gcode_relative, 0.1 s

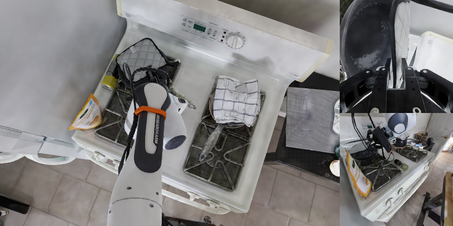R 789 227 130, 79 41 -46, 33 34 88, 21. Camera 451 92 954, 22 4 -97, 19 -98 0

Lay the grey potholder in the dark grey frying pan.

G91 G1 X0.0 Y0.0 Z0.0 A0.0 B0.0 C0.0 S21.5
